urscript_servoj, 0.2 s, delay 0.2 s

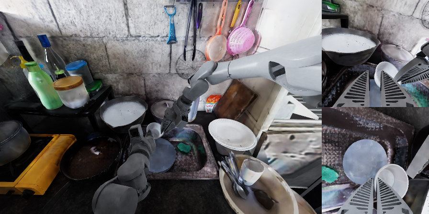R joints 50 -22 -127 -65 -17 48 18, 563 10 86, 5 43 -90, -9 90 43, 6. L joints 78 -6 21 -141 -11 44 30, 519 101 127, 90 2 -44, 13 -96 23, 30. Base. Camera 50 26 625, 81 -1 -58, -1 -100 0
servoj([0.8640, -0.3897, -2.2115, -1.1339, -0.2893, 0.8337, 0.3225]) # right
rq_move(243) # right
servoj([1.3644, -0.1058, 0.3681, -2.4540, -0.1893, 0.7767, 0.5186]) # left
rq_move(190) # left
set_base([0.000, 0.000, 0.0000])

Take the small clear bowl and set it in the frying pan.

servoj([0.8506, -0.3982, -2.1735, -1.1309, -0.2998, 0.8329, 0.3397]) # right
rq_move(255) # right
servoj([1.3585, -0.0917, 0.3738, -2.4463, -0.2065, 0.7612, 0.5454]) # left
rq_move(182) # left
set_base([0.000, 0.000, 0.0004])
